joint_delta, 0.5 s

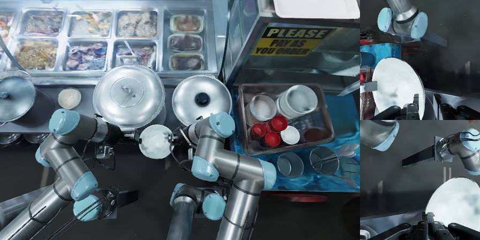R joints 73 -122 102 -61 -62 -19, 269 -112 429, 0 49 -87, 0 87 49, 3. L joints 41 -119 108 -103 -111 -52, 275 43 440, -2 -52 -85, 2 85 -52, 26. Camera 112 -132 1242, 30 -1 -95, -1 -100 0

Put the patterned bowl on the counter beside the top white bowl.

R500500500500500500497 L491502516481503492501
